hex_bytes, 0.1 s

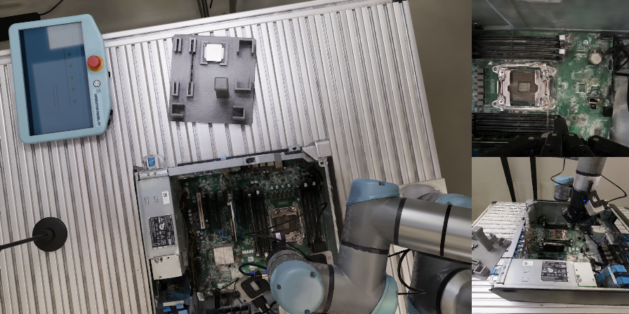R 93 974 -157, 0 100 0, 13 0 -99, 0. Camera 1088, 0 100 6, 100 0 0

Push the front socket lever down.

80175082D800800800FFF
